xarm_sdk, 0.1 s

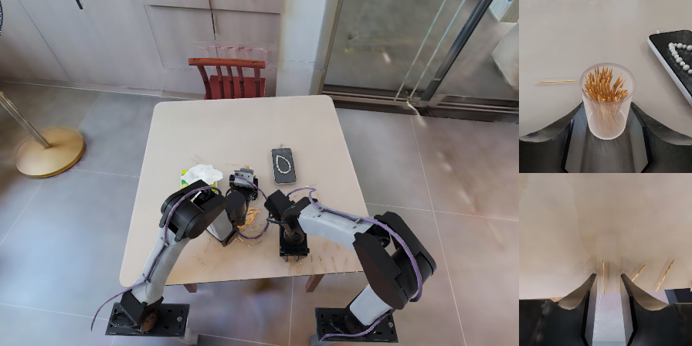R 178 -114 18, 7 -2 -100, -1 -100 2, 25. L 460 31 26, 99 -14 1, -14 -99 -1, 42. Camera -101 -18 869, 57 1 -82, 2 -100 1
right.set_servo_cartesian([177.9, -113.6, 18.2, 178.8, -4.1, -0.6])
right.set_gripper_position(241)
left.set_servo_cartesian([459.9, 31.3, 26.4, -60.7, -89.1, -127.4])
left.set_gripper_position(406)

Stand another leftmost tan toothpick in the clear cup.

right.set_servo_cartesian([181.6, -108.5, 8.9, 179.7, -5.0, -0.1])
right.set_gripper_position(247)
left.set_servo_cartesian([460.8, 33.6, 26.7, -56.3, -89.1, -131.2])
left.set_gripper_position(325)
